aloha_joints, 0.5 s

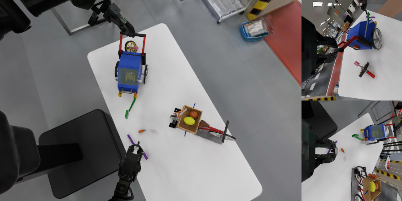R joints -37 -77 61 -130 -69 37 -5, 367 -176 128, 38 48 -79, 74 -67 -4, 10. L joints -53 55 -36 -63 -129 -51 52, 587 357 215, 46 -66 -59, 48 74 -47, 16. Camera 449 -166 899, 10 22 -97, 91 -42 0
[-0.917, 0.954, -0.633, -1.103, -2.246, -0.885, 0.914, 0.17, -0.638, -1.351, 1.058, -2.266, -1.208, 0.645, -0.084, 0.11]

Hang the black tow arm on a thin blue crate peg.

[-0.917, 0.954, -0.633, -1.103, -2.246, -0.885, 0.914, 0.00, -0.776, -1.174, 0.935, -2.087, -1.221, 0.987, 0.010, 0.00]
